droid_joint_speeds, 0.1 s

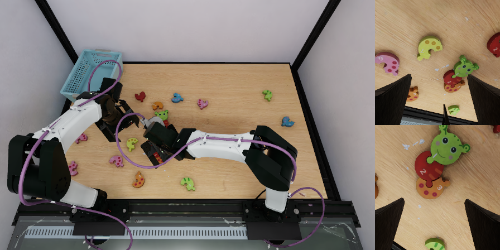R joints 65 109 73 -21 11 21, 209 86 68, 41 39 -82, 65 -76 -3, 88. L joints -10 87 60 -48 -2 -50, 284 233 103, 27 1 -96, 62 -76 17, 82. Camera -119 -3 849, 50 0 -86, 0 -100 0

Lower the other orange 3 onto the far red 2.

[-0.09, -0.36, -0.28, -0.21, -0.03, 0.01, 0.01, -0.18, -0.29, -0.33, -0.17, -0.01, -0.70, 0.06]
